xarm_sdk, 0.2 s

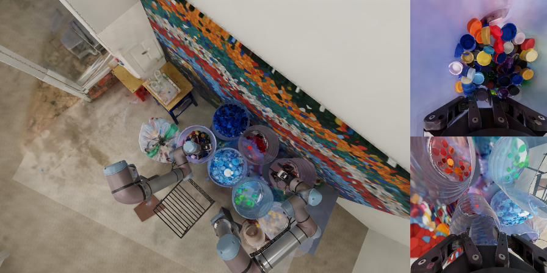R 589 -386 357, 26 49 -83, -83 56 7, 59. L 480 75 100, 3 -30 -95, 99 13 -1, 31. Camera 476 56 1569, 8 4 -100, 43 -90 0
right.set_servo_cartesian([588.8, -386.5, 357.0, 175.2, 33.6, -126.9])
right.set_gripper_position(572)
left.set_servo_cartesian([479.6, 74.6, 99.8, -179.3, 17.7, 98.0])
left.set_gripper_position(305)

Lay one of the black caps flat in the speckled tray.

right.set_servo_cartesian([584.4, -363.7, 356.6, 175.0, 35.3, -124.0])
right.set_gripper_position(566)
left.set_servo_cartesian([483.7, 83.8, 123.7, -178.0, 14.9, 103.8])
left.set_gripper_position(1)
